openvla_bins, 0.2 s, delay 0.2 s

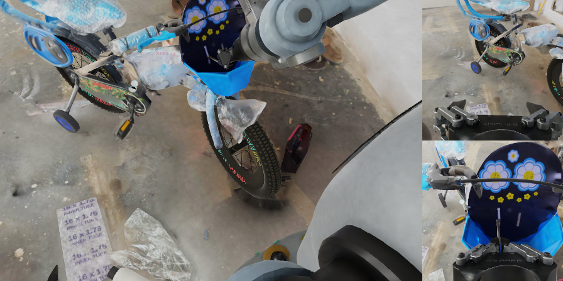R 22 -180 777, -33 -2 94, 85 -45 29, 4. L -313 219 571, -14 -36 92, 99 -12 11, 104. Camera 1166, 0 -54 -84

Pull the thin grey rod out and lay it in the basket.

133 131 132 109 135 113 0 128 128 128 128 128 128 255
